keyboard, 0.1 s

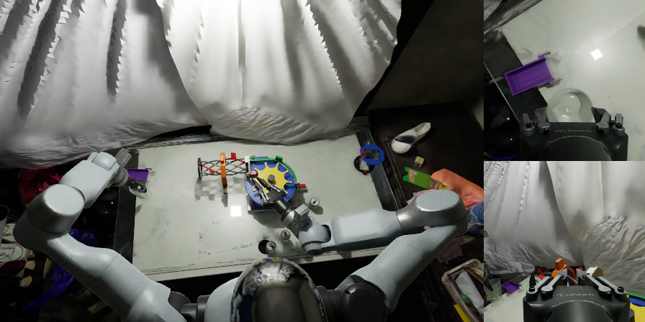R 45 959 427, -60 15 78, 80 16 58, 15. L -446 1137 467, 7 98 16, 89 1 -45, 73. Camera 1230, 0 89 46, 100 0 0

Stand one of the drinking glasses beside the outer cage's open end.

R> x1 L> d3 r14 w2 x41
